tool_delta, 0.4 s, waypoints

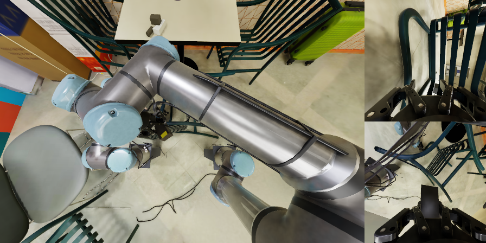R -98 465 76, 43 90 -10, 72 -27 64, 52. L -179 1128 356, 88 42 -22, 42 -91 -3, 75. Camera 1250, -1 97 23, 100 1 0

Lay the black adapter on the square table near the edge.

R521607488522501500459 L500500500500500500499
